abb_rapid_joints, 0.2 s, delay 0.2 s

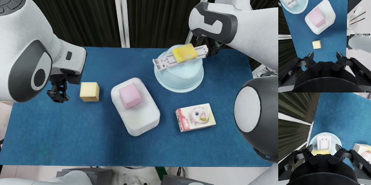R joints 0 25 0 -106 0 130 21, 638 -246 147, 0 1 -100, -91 -40 0, 85. L joints -1 -41 -1 -153 1 113 44, 333 241 307, 1 3 -100, -100 3 -1, 85. Camera 114 2 849, 37 3 -93, 9 -100 1
T_ROB_R: MoveAbsJ [0.2,24.5,0.0,-106.2,0.3,130.5,21.3], vmax, fine, tool0;
T_ROB_R: g_MoveTo 84.9;
T_ROB_L: MoveAbsJ [-1.1,-41.1,-1.1,-152.9,0.8,112.5,44.4], vmax, fine, tool0;
T_ROB_L: g_MoveTo 84.9;

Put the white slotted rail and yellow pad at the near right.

T_ROB_R: MoveAbsJ [0.2,27.4,0.0,-106.4,0.3,133.7,21.3], vmax, fine, tool0;
